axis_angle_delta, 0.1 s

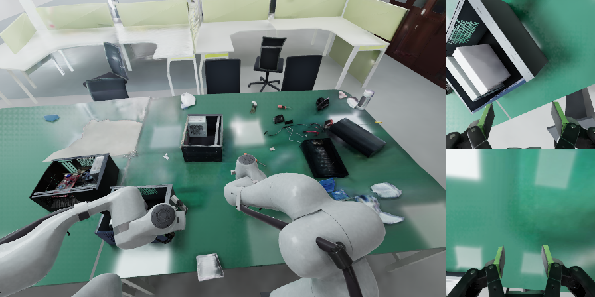R 465 -181 138, 0 0 -100, 15 -99 0, 60. L 314 215 251, 30 31 -90, -58 -69 -43, 87. Camera -45 -58 1095, 69 -3 -73, -7 -100 -2

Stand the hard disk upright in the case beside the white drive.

right position: 0.1 0.1 -0.2; rotation: 0.56 0.78 -0.29 0.2; gripper: 6.0
left position: -2.3 -4.1 -1.4; rotation: 0.44 -0.44 -0.78 10.1
